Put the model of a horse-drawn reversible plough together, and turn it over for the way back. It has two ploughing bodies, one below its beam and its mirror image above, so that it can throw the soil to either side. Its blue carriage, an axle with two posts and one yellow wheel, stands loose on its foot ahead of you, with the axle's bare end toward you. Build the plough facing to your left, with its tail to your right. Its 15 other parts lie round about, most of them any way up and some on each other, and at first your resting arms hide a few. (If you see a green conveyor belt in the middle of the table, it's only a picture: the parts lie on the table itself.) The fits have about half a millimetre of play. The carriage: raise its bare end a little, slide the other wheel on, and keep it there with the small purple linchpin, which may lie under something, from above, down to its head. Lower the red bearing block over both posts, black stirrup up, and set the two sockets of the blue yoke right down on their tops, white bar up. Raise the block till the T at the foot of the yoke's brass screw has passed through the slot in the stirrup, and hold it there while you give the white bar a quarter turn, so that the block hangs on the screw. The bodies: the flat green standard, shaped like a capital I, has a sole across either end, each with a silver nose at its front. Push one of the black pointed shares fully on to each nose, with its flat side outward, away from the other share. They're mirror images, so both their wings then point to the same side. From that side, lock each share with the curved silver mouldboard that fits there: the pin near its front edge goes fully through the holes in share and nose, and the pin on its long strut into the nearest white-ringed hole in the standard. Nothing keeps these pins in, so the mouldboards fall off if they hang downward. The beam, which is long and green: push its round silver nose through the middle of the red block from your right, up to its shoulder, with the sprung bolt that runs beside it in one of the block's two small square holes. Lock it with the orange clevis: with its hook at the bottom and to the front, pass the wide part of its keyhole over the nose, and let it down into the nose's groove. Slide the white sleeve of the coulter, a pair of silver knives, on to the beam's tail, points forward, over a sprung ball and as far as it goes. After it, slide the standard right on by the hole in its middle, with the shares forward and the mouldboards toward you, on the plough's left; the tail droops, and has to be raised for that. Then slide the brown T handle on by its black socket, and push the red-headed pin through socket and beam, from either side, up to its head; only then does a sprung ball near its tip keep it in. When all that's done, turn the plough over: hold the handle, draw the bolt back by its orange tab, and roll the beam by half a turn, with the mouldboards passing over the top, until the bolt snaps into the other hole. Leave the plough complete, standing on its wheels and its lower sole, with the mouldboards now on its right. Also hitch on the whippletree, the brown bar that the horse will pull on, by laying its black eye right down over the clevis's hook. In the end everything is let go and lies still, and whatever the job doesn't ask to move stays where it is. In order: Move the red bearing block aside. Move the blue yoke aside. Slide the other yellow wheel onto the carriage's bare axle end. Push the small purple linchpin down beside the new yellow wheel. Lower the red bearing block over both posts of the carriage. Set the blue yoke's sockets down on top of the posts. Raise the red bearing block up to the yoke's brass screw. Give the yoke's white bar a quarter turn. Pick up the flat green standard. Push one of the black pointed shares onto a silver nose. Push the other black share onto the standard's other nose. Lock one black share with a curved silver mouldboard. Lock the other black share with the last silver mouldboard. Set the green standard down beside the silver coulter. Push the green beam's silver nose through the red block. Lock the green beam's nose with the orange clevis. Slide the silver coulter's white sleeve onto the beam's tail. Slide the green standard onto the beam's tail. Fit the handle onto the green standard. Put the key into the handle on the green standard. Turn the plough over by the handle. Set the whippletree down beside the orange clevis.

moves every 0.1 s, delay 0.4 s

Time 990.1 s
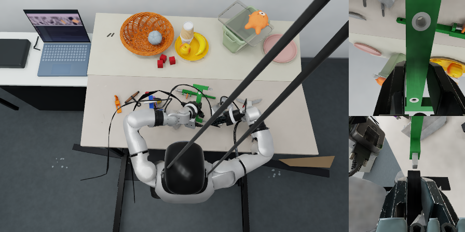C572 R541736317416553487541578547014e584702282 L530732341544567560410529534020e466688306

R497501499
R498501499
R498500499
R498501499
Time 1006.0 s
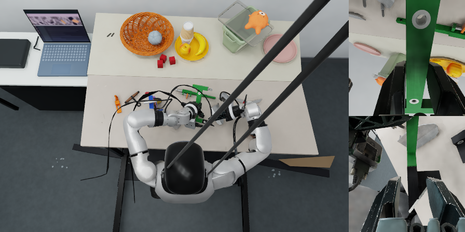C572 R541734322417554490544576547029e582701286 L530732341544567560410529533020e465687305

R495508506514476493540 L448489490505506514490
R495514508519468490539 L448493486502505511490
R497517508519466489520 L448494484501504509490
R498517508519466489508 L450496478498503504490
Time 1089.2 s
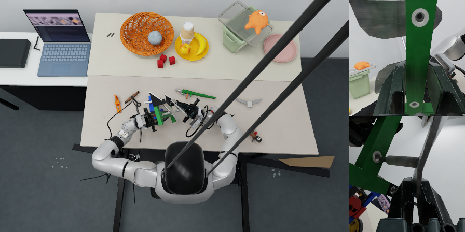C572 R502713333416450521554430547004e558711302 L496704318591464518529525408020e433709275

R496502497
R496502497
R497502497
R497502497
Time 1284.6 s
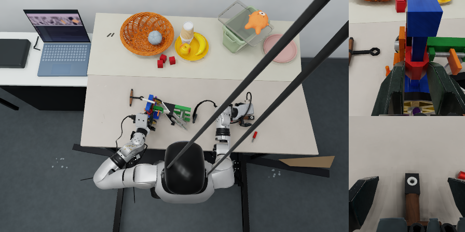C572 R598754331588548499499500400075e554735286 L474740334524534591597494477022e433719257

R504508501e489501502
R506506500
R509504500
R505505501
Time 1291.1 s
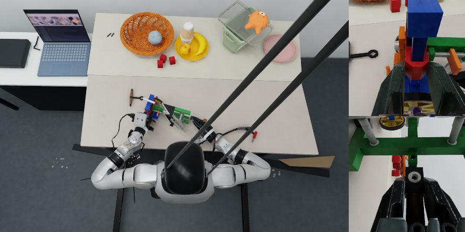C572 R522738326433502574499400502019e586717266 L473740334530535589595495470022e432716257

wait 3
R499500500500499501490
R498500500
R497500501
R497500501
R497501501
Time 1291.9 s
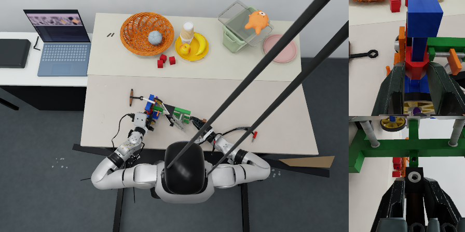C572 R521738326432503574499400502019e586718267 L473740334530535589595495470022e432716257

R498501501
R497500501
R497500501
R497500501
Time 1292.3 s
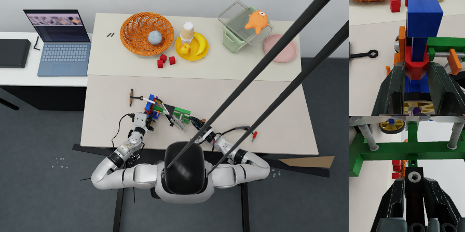C572 R520738326432502573499400502019e585718267 L473740334530535589595495470022e432716257

hold
hold
hold
hold
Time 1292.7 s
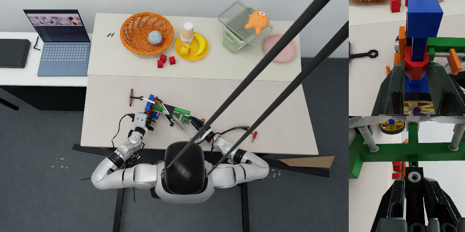C572 R520738327432502573499400502019e585719267 L473740334530535589595495470022e432716257

R497500501
R495500501
R493500502
R493500502
R492500502500499500490
R492500502
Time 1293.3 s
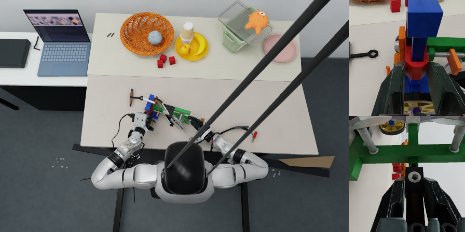C572 R519738327432502573499400502019e584720268 L473740334530535589595495470022e432716257

R493500502
R495500502
R495500502
R495500502
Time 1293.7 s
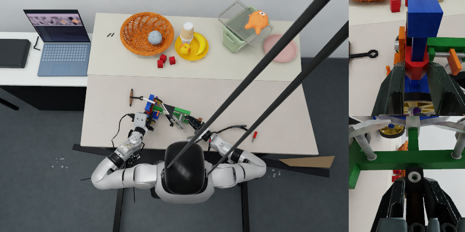C572 R516738327432502573499400503019e583721269 L473740334530535589595495470022e432716257

R496500500
R497500499 L502500499
R498499499 L502500499
R498499499 L502500499
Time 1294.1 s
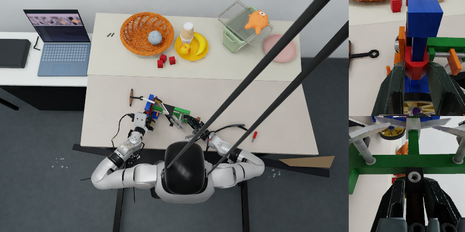C572 R514739328432502573499400503019e582722270 L473740334529535589595496471022e432716257

R498499499 L502500499
R498499499 L502500499
R498499499 L502500499
R498499499 L502500499
R500500500 L502500499
hold
R501500500
R502500499 L502500499
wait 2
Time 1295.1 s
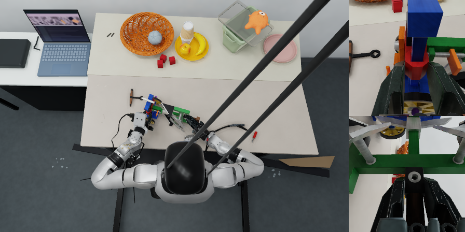C572 R514739329432502573499400502019e582723270 L472740334529535589596496471022e432716257

hold
hold
R501500500500501500517
R501500500500501500517
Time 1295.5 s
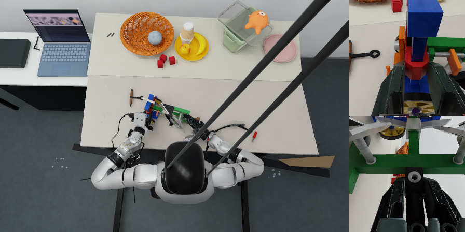C572 R514739328431502573499400502019e582723270 L473740334529535589596496471022e432716257

R501499501500501500514
R501500502 L497500501
L497500501
L497500501
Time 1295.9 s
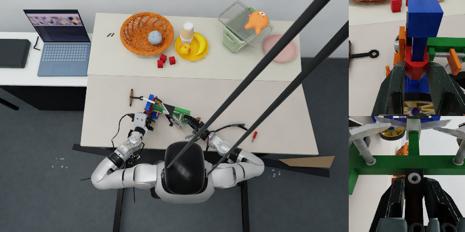C572 R514739328431502572499400502026e582723270 L473740334530535589595495470022e432716257

L497500501
R503500498 L498500501
R505500496 L498500501
R511500490 L498500501
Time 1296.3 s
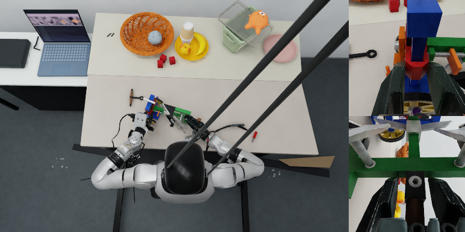C572 R514739328431502572499400502034e582722270 L474740334530535589595495469022e432716257

R515499485
R517499482
R516498482
R516498482
R516498481
R510498487
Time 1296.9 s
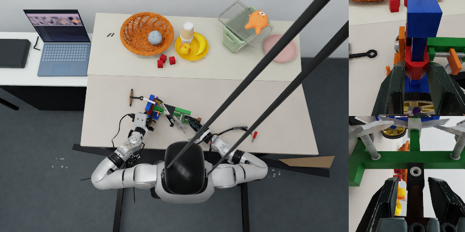C572 R518739325432503573499400503034e584720266 L474740334530535589595495469022e432716257

R504498494
R501499498
R501502498
R501502498
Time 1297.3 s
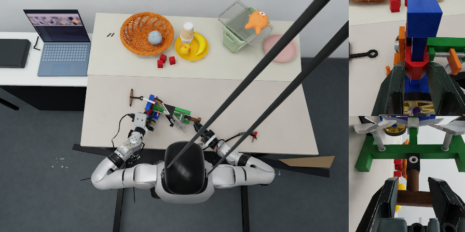C572 R524739319432503573499400503034e588714262 L473740334530535589595495470022e432716257

R501502498
R501502498
R501502499
hold
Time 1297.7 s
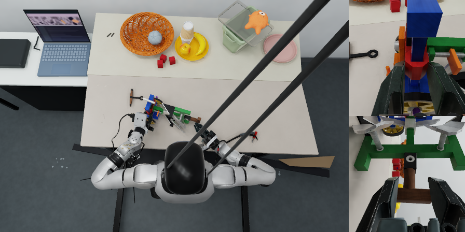C572 R525738318432501573500400502034e588713261 L473740334530535589595495470022e432716257

hold
hold
hold
hold
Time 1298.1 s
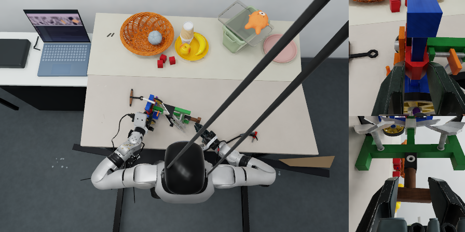C572 R525738318432502573500400502034e588713261 L473740334530535589595495470022e432716257

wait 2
R512500493497503503500
R524500486493507506500
R533500490486514512540
R534497500482520519540
R536498505479524522534
R538500505477526523515
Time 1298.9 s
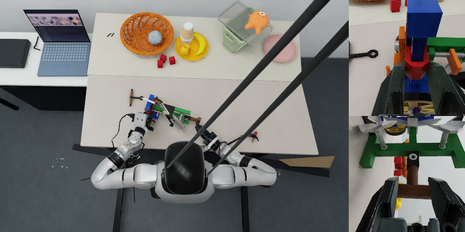C572 R528739316433504574500400504034e589711260 L473740334530535589595495470022e432716257

R538501504476526522505
R538501504476526522500
R537502504475526521500
R536503503475526521500
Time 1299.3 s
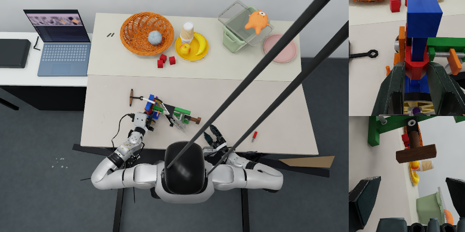C572 R541740314450511586521405524078e590703256 L473740334530535589595495470022e432716257

R536504502474527521500
R536504502474527520500
R536505501474527519500
R536506500473527519500
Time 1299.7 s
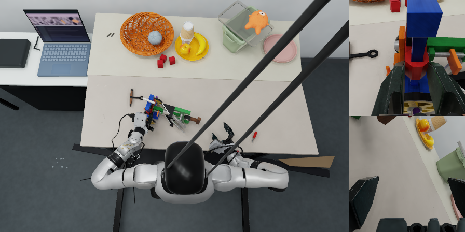C572 R554742315473530591551424540081e590692258 L473740334530535589595495470022e432716257

R538508498472528518500
R539507498472528517500
R539507498472528517500
R541514490468529517500
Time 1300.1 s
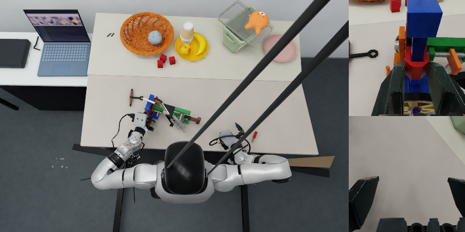C572 R566744315490555583576450542081e585679264 L473740334530535589595495470022e432716257

R542518485465529516500
R538511491469528515500
R534504498472527514500e523538500
R532502499472527513500e531572504
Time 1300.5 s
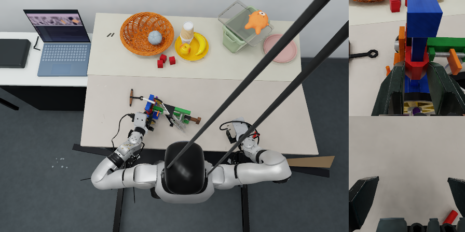C572 R576745315497578563593480530081e581671264 L473740334530535589595495470022e432716257

R533501495471528510500
R538501486468529505500
R538504479465531502500
R535512472462532501500
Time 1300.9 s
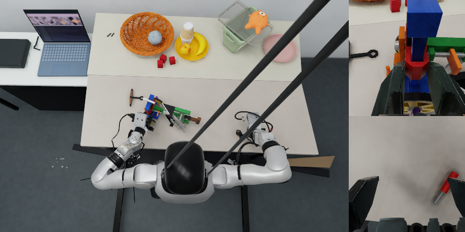C572 R587751311497594533600501506081e584676263 L473740334530535589595495470022e432716257

R530511472472523498500
R529505473482514492500
R519497485494507494500
R504498499
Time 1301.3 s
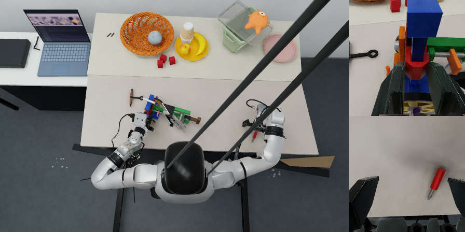C572 R593751315488599501595512472081e586696279 L473740334530535589595495470022e432716257

R501497502
R501497502
R500498502
hold
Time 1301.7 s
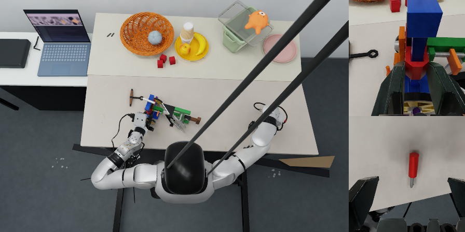C572 R601754309492598483590500457081e580696289 L473740334530535589595495470022e432716257

hold
hold
hold
hold
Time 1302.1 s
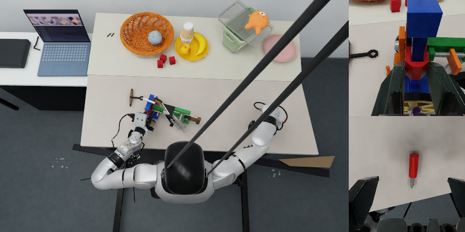C572 R601753309492598483590500456081e580696290 L473740334530535589595495470022e432716257

R500503500501500501460
R500506499501501501460
R500508498501502501460
R501508497500502500479
R500509498500501501491
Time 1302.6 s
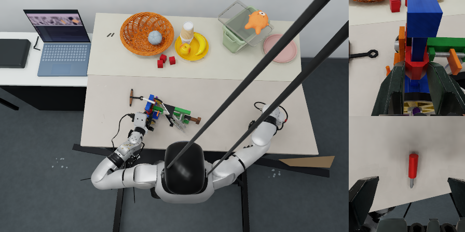C572 R601753309492598483590500456074e580696290 L473740334530535589595495470022e432716257

R500509498
R499510499
R499507498
R498507499
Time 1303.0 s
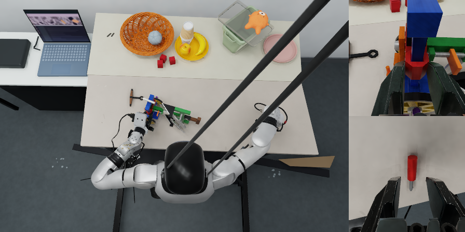C572 R601755308492598484589500454029e580697289 L473740334530535589595495470022e432716257

R498507499
R499509498
R499507499
R498504500501500501472
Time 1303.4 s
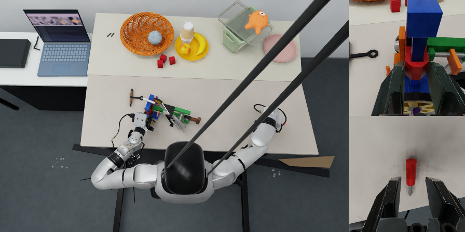C572 R601758308492598483589500454028e580699289 L473740334530535589595495470022e432716257

R499502500500500500472
R499501499500500500485
R500501498500500500489
R499501499500500501489
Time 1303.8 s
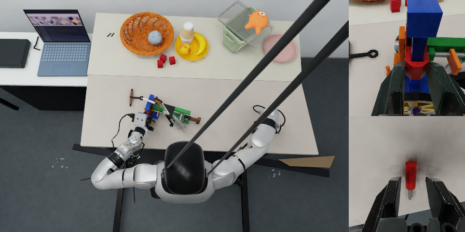C572 R601760308492598484589500454022e580700289 L473740334530535589595495470022e432716257

R500501499500500501489
hold
hold
hold
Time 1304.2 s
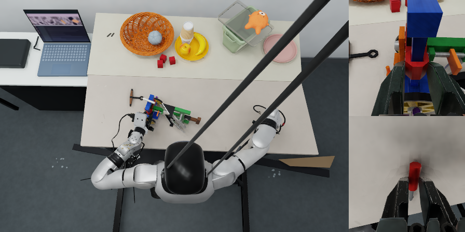C572 R601760308492598485589500454011e580700288 L473740334530535589595495470022e432716257

hold
R497487500501497499490 L500500500500496499490
R495474501504495499490 L500500500499492498490
R485472507514486499490 L501500499499494498490
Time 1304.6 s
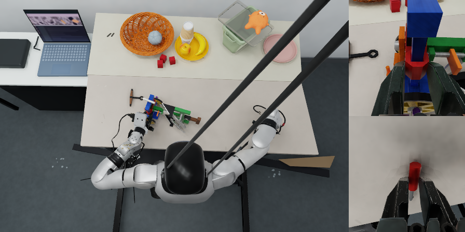C572 R601760308491598485589501454011e581699288 L473740334530535589595495470022e432717257

R476480512523477498490 L503501498
R463482521531470498490 L504500498
R456479533537468498490 L504500498
R452481531536468496490 L504500498
R449484528536468496490 L504500498
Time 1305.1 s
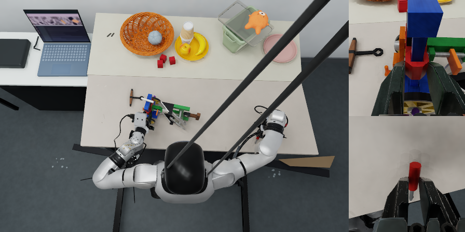C572 R602755304497599488592498461011e585694279 L472740334523535591597495477022e433718258

R447487522535468496490 L503500498
R449492512532470495490e490483488 L502500499
R453493505530471493490e498496490
R456494501529472491490
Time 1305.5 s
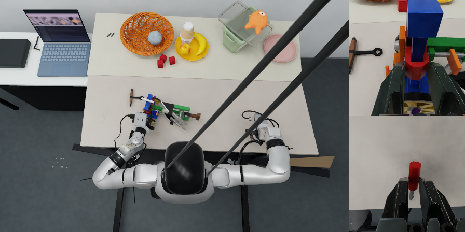C572 R592751308503598521600498496011e587681263 L472740334523535591597494477022e433718258

R458495497527472490490
R456492500529471490490
R455491501529471490490
R455490500529471490490
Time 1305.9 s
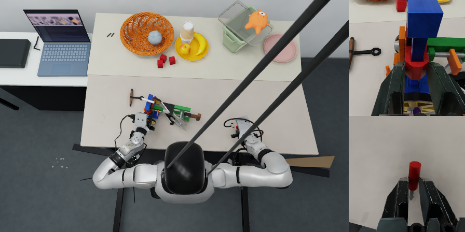C572 R576748312495583556595487529011e583674260 L473740334524535591597494476022e433718258

R456490499529471489490
R457491498529472488490
R459492497529472487490
R460492497529472488490
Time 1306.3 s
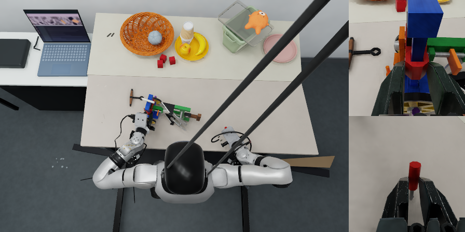C572 R562746313482561577579462549011e586680261 L473740334524535591597494476022e433718258

R460492497529472488490
R459491498530472488490
R459490499530473488490
R459491498530473488490
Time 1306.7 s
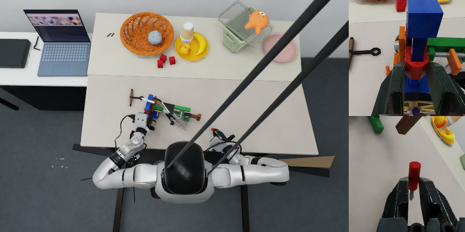C572 R547743313460537584555436554011e590690262 L473740334524535591597494476022e433718258

R459492497530473488490
R459492496530472488490
R460492498529472489490
R461493499529473489490
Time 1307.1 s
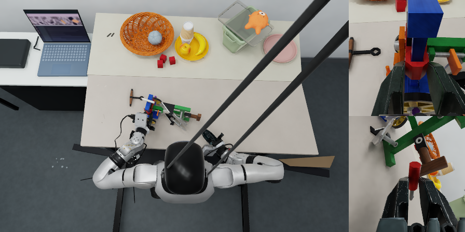C572 R532741312436515576529414542011e590700265 L473740334524535591597494476022e433718258

R477495508519481493490
R492497517511490496490
R501497515503497499490
R500496507
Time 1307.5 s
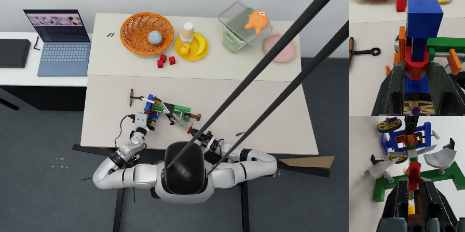C572 R519739312418503557509402518011e588707270 L473740334524535591597494476022e433718258

R500494502
R499493502
R499493502
R499493502
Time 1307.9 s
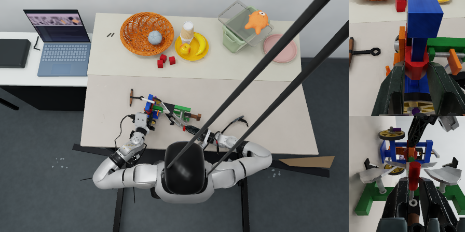C572 R513739315409502541499400501011e585710276 L473740334524535591597494476022e433718258

R499495501
R500496501
R500498500
hold
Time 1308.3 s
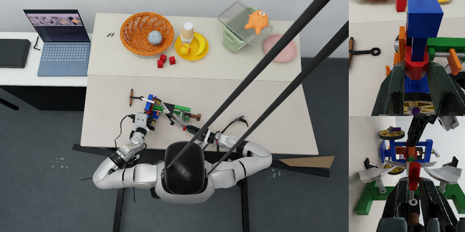C572 R513738315409501542499400501011e585710276 L473740334524535591597494476022e433718258

hold
hold
hold
R501501503501499500490
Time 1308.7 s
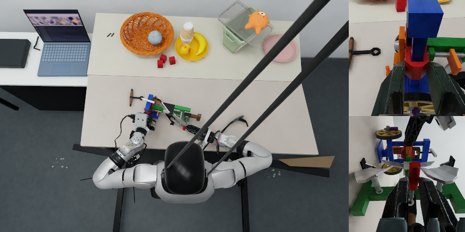C572 R513737315409500542501400501011e585710276 L473740334524535591597494476022e433718258

R501502506
R501502506
R500501503
hold
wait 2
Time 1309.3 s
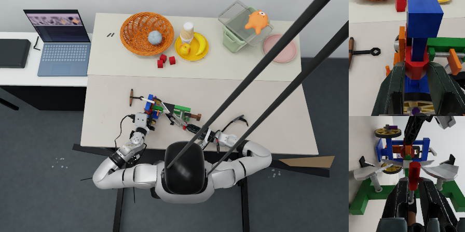C572 R513737317409499541501400501011e585710277 L473740334524535591597494476022e433718258

R499500501500498500490
hold
hold
hold
hold
